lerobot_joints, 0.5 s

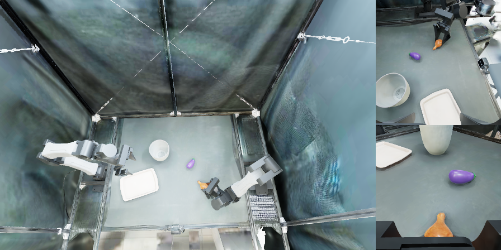R joints 28 103 34 14 56 50, -63 -160 19, 53 71 -45, 80 -60 0, 41. L joints 0 63 81 -59 1 0, -23 225 281, -7 -75 -66, -100 9 1, 74. Camera -318 -75 1269, 48 2 -88, 2 -100 -1
{"right_j1.pos": 27.8, "right_j2.pos": 103.0, "right_j3.pos": 34.3, "right_j4.pos": 13.8, "right_j5.pos": 56.3, "right_j6.pos": 49.9, "right_grip.pos": 56, "left_j1.pos": 0.0, "left_j2.pos": 62.8, "left_j3.pos": 80.6, "left_j4.pos": -59.1, "left_j5.pos": 0.5, "left_j6.pos": -0.1, "left_grip.pos": 99}

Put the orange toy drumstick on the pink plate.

{"right_j1.pos": 22.9, "right_j2.pos": 94.4, "right_j3.pos": 40.1, "right_j4.pos": 8.9, "right_j5.pos": 50.3, "right_j6.pos": 37.7, "right_grip.pos": 0, "left_j1.pos": 0.0, "left_j2.pos": 62.8, "left_j3.pos": 80.6, "left_j4.pos": -59.1, "left_j5.pos": 0.5, "left_j6.pos": -0.1, "left_grip.pos": 99}
